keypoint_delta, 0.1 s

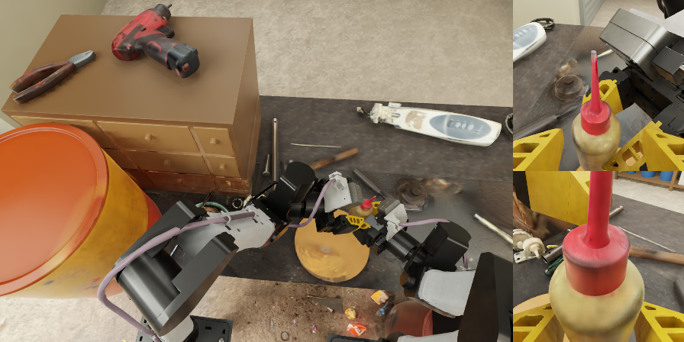R 210 675 213, -58 30 76, 80 1 60, 41. L 181 622 212, 95 32 5, 6 -3 -100, 53. Camera 811, -6 89 44, 100 7 0

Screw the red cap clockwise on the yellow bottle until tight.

R500500500508500506491500493 L514499503500500508500498498
